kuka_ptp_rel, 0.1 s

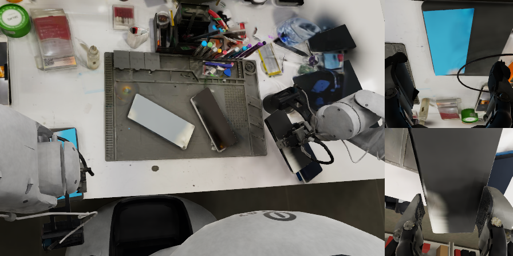R joints -8 -20 -16 -112 -9 21 63, 301 -309 77, -1 1 -100, 42 -91 -1, 66. L joints -44 -59 85 -135 106 -22 -7, 210 272 124, 0 0 -100, -9 100 0, 89. Camera 154 199 856, 22 -28 -93, -6 -96 28

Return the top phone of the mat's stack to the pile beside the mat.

R: PTP_REL {A1 0.04, A2 2.27, A3 -0.27, A4 -0.15, A5 -0.55, A6 -2.14, A7 -0.43}
R: GRIP(49.7)
L: GRIP(89.8)
